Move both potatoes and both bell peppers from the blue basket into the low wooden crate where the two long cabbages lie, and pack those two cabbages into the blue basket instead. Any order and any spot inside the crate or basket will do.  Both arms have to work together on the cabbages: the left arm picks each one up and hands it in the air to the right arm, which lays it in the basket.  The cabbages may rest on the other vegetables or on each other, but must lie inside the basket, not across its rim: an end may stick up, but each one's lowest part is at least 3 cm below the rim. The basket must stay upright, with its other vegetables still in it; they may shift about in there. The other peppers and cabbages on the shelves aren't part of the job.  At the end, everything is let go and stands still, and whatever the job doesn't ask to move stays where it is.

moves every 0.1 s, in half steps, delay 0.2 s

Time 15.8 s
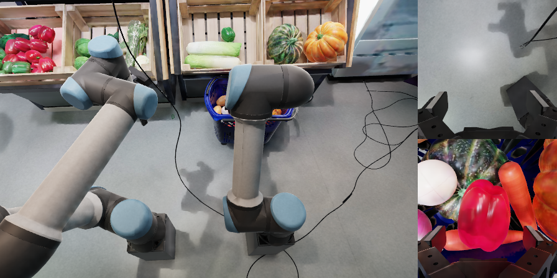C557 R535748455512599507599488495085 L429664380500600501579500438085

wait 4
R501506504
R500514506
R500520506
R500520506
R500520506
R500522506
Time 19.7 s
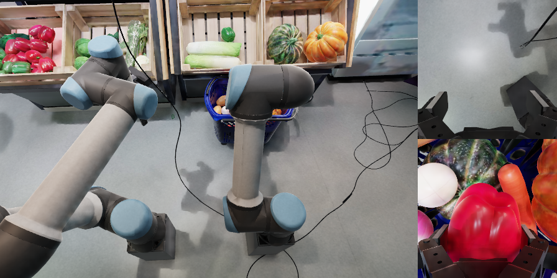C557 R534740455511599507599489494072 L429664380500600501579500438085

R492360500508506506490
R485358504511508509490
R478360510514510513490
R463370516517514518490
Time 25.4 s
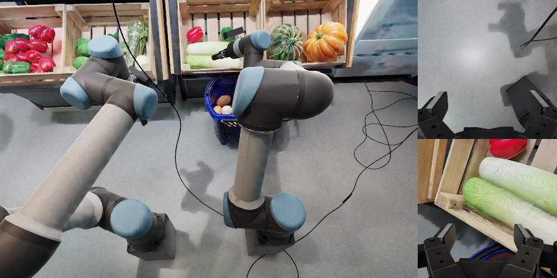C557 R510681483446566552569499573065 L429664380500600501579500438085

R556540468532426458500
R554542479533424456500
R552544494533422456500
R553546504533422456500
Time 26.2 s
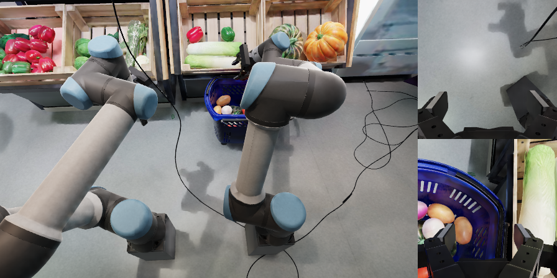C557 R528700479448581529469451582065 L429664380500600501579500438085

R501624512518458474500
R491632513516466481500
R481636514510474485500
R478636512509476487500
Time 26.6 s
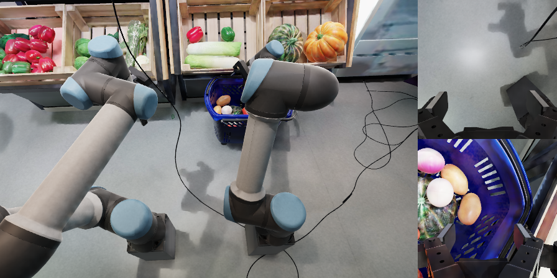C557 R528722482455585526441450563065 L429664380500600501579500438085

R473620514506484490500
R467606517505490495500
R471572514
R478550510
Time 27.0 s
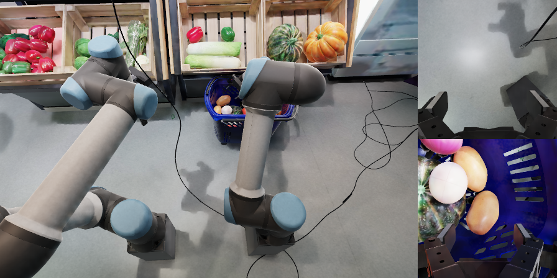C557 R524741484457587525433451556065 L429664380500600501579500438085

R489522505
R495510504
hold
hold
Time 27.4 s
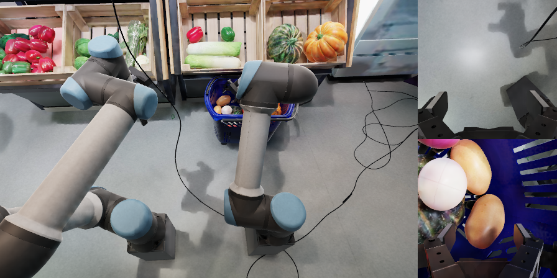C557 R521748485457587525432451555065 L429664380500600501579500438085

R497508505
R494514508
R492518508
R491518506
R491518506
R489518507
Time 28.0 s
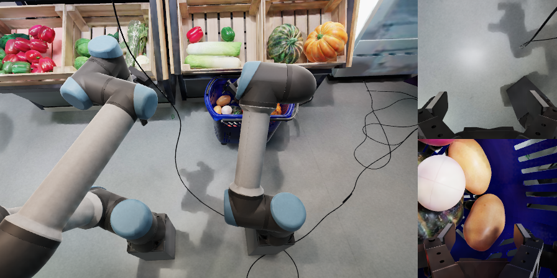C557 R520750487457587525432451555065 L429664380500600501579500438085

R489518505
R489520505
R491520505
R491520506
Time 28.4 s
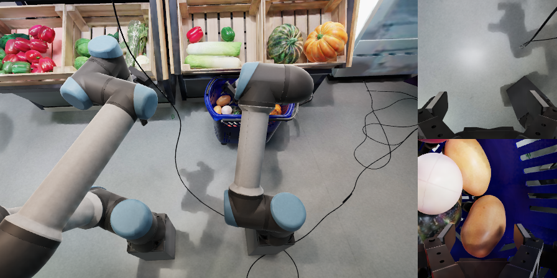C557 R518754488457587525432451555065 L429664380500600501579500438085

R491520506
R491520506
R491518505
R491518505
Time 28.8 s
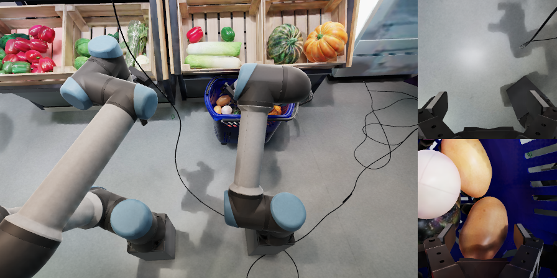C557 R517757489457587525432451555065 L429664380500600501579500438085

R489520505
R489520507
R493512504500500500460
R499504502500500500460
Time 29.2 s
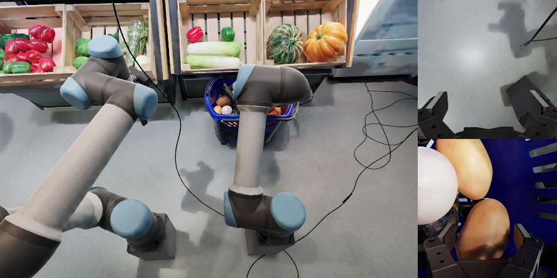C557 R515760490457587525432451555064 L429664380500600501579500438085

R500500500500500500460
R500500500500500500460
R500500500500500500460
R500500500500500500460
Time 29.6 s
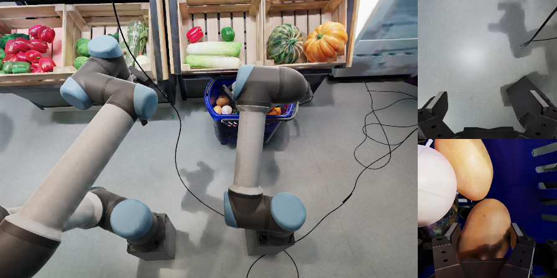C557 R515761490457587525432451555054 L429664380500600501579500438085

R505490496
R511478493
R523454485
R530434481
R534420480
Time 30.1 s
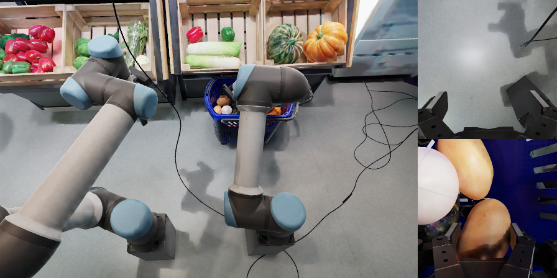C557 R516757489457587525432451555054 L429664380500600501579500438085

R533416483500502500490
R529402484500506500490
R527386484500510500490
R524372487500512500490
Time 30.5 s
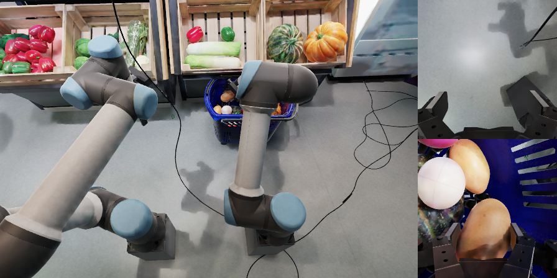C557 R522742485457587525433451556054 L429664380500600501579500438085

R524366487500514500490
R524364487499520498490
R523366485501526498490
R524374483501536498490
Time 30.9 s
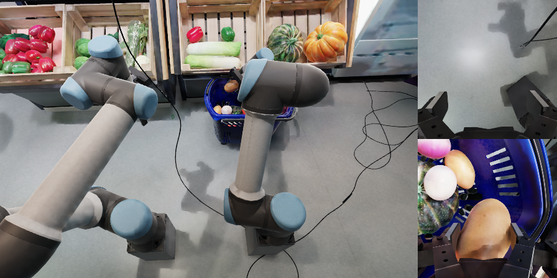C557 R527716483461587530440452563054 L429664380500600501579500438085

R527382478501544498490
R530394479499556498490
R530402481501562498490
R528416503501566498490
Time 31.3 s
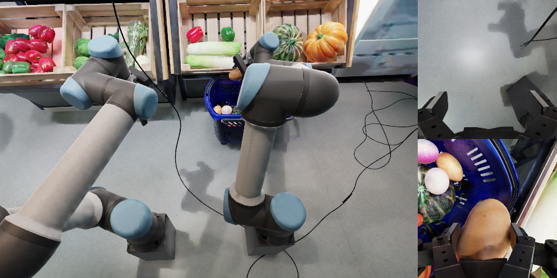C557 R532695480473588540460452578054 L429664380500600501579500438085

R529426521501566496490
R528446557501566496490
R527458576501564498490
R524474595501560498490
